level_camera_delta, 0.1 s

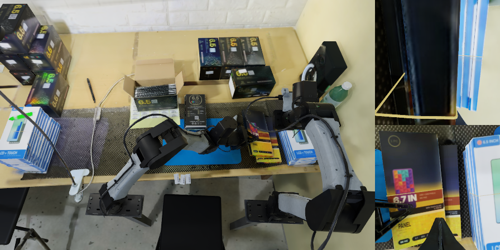R 342 736 400, 0 92 39, 100 0 -1, 0. L 279 866 391, 92 37 13, 37 -93 2, 13. Camera 917, 0 88 47, 100 0 0

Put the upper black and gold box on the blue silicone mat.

R500500500 L495495502501500499487
